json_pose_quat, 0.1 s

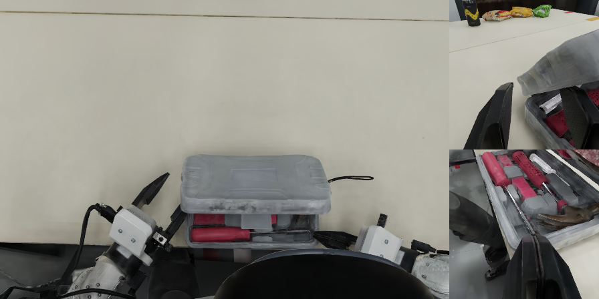R 151 -90 30, 30 87 -39, 95 -32 1, 0. L 199 121 79, 87 -48 -11, -48 -88 -1, 37. Camera 76 46 728, 27 2 -96, 7 -100 0
{"right": {"position": [0.151, -0.090, 0.030], "rotation": [0.318, -0.676, -0.487, -0.453], "gripper": 0.000}, "left": {"position": [0.199, 0.121, 0.079], "rotation": [0.161, 0.719, -0.190, 0.649], "gripper": 0.037}}

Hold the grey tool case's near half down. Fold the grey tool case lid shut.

{"right": {"position": [0.148, -0.095, 0.024], "rotation": [0.310, -0.688, -0.492, -0.435]}, "left": {"position": [0.197, 0.124, 0.072], "rotation": [0.204, 0.739, -0.253, 0.590], "gripper": 0.048}}
